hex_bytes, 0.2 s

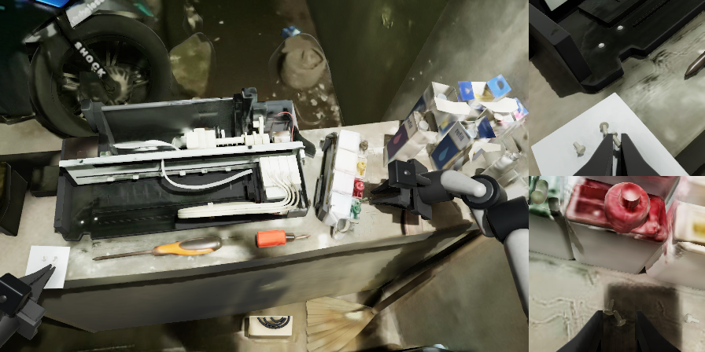R 271 692 323, -69 72 13, 5 -12 99, 17. L -321 696 165, 35 39 85, 83 30 -48, 4. Camera 713, 6 88 46, 100 -7 0

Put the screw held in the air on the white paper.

7FB8157F08327C1758CB9800800800800800800FDD
